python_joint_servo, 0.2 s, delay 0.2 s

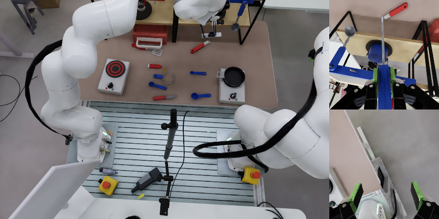R joints -23 -42 -19 -143 -9 116 -14, 296 -678 249, 24 -9 -97, -36 -93 0, 87. L joints -8 24 -64 -79 50 108 99, 456 -169 365, 52 -15 -84, -5 98 -21, 22. Camera -303 9 1130, 36 1 -93, 4 -100 1
right.servo_j([-0.398, -0.727, -0.326, -2.496, -0.159, 2.025, -0.236])
right.gripper.move(0.087)
left.servo_j([-0.141, 0.416, -1.124, -1.377, 0.866, 1.880, 1.726])
left.gripper.move(0.022)

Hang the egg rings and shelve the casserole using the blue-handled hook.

left.servo_j([-0.193, 0.467, -1.080, -1.393, 0.914, 1.921, 1.681])
left.gripper.move(0.000)
